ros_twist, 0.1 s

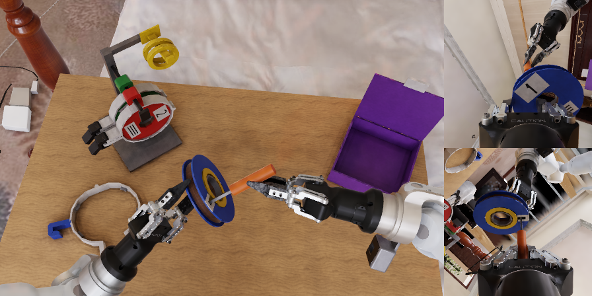R 432 -46 459, 7 100 7, -76 0 65, 17. L 422 51 425, 66 -59 47, 22 -45 -87, 43. Camera 154 -41 1076, 47 8 -88, 16 -99 0

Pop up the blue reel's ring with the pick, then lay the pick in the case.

right_twist: {linear: {x: 0.033, y: -0.077, z: 0.048}, angular: {x: 0.00, y: 0.00, z: 0.00}}
right_gripper: {position: 0.000}
left_twist: {linear: {x: 0.000, y: 0.000, z: 0.000}, angular: {x: 0.00, y: 0.00, z: 0.00}}
left_gripper: {position: 0.000}
